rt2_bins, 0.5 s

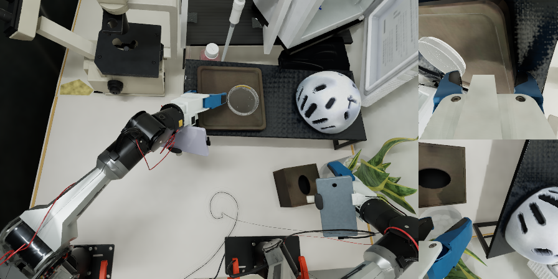R 222 -463 148, 47 -5 -88, 86 24 45, 56. L 447 -97 184, 48 -51 -71, 25 86 -45, 75. Camera 152 -5 854, 24 -13 -96, -3 -99 13

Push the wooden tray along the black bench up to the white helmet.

0 119 123 122 133 129 116 155 128 128 127 128 128 129 121
